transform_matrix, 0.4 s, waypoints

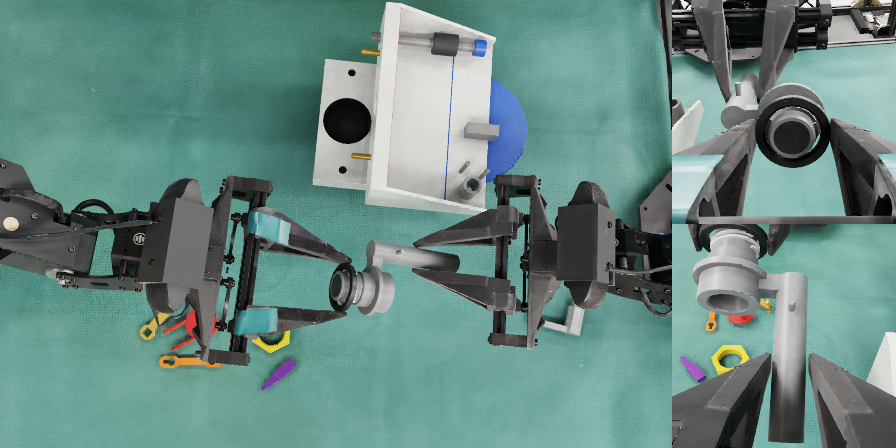R -51 -86 187, 6 96 -28, 100 -6 1, 17. L -81 -2 221, -9 -98 -20, -100 9 1, 41. Camera -143 22 801, 20 -4 -98, 2 -100 4
right matrix: 0.006 0.998 0.063 -0.051 0.282 -0.062 0.957 -0.086 0.959 0.012 -0.281 0.187; gripper: 0.017
left matrix: -0.010 -0.996 -0.093 -0.081 -0.199 0.093 -0.976 -0.002 0.980 0.008 -0.199 0.221; gripper: 0.041

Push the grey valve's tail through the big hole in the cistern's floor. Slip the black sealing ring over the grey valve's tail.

right matrix: 0.006 0.998 0.064 -0.050 0.280 -0.063 0.958 -0.085 0.960 0.012 -0.280 0.187; gripper: 0.000
left matrix: -0.006 -0.996 -0.092 -0.081 -0.193 0.091 -0.977 -0.004 0.981 0.012 -0.193 0.220; gripper: 0.000
